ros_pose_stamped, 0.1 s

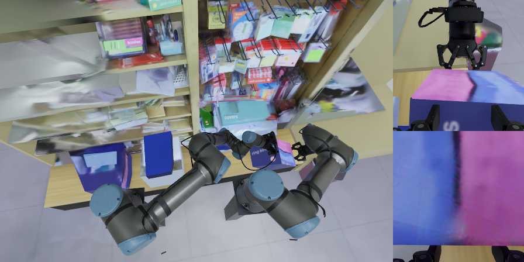R 338 -747 368, 2 80 -60, 100 0 3, 60. L 344 -593 521, -3 -76 -65, -100 3 1, 60. Camera -154 -39 1804, 47 -2 -88, -9 -100 -2
right_pose: {position: {x: 0.3376, y: -0.7468, z: 0.3685}, orientation: {x: -0.627, y: -0.638, z: -0.325, w: 0.307}}
right_gripper: {position: 0.0602}
left_pose: {position: {x: 0.3436, y: -0.5934, z: 0.5215}, orientation: {x: 0.633, y: -0.651, z: 0.290, w: 0.304}}
left_gripper: {position: 0.0604}

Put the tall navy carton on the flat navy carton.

right_pose: {position: {x: 0.3378, y: -0.7481, z: 0.3678}, orientation: {x: -0.628, y: -0.638, z: -0.324, w: 0.307}}
left_pose: {position: {x: 0.3418, y: -0.5963, z: 0.5186}, orientation: {x: 0.633, y: -0.651, z: 0.288, w: 0.304}}
left_gripper: {position: 0.0602}
